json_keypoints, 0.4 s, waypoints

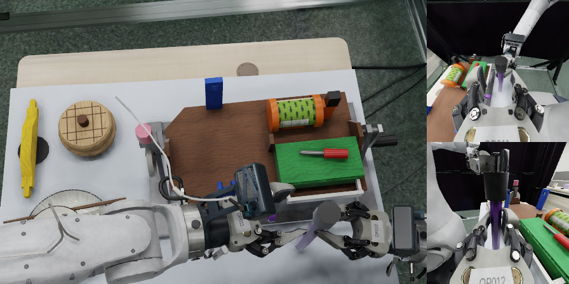R 296 -125 207, 19 96 20, 98 -19 0, 23. L 298 -71 296, 15 -97 -20, -99 -15 1, 54. Camera 129 62 1014, 37 -3 -93, -7 -100 0
{"right": {"points": [274.2, -240.0, 182.9, 275.1, -120.5, 207.2, 317.8, -128.8, 207.3]}, "left": {"points": [280.0, 45.3, 320.1, 260.9, -76.7, 296.7, 334.4, -65.4, 296.0]}}

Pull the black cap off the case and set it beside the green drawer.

{"right": {"points": [274.4, -240.0, 183.2, 286.8, -122.8, 207.5, 306.4, -126.6, 207.6]}, "left": {"points": [275.9, 41.3, 311.0, 255.6, -80.9, 290.7, 328.4, -70.8, 290.6]}}
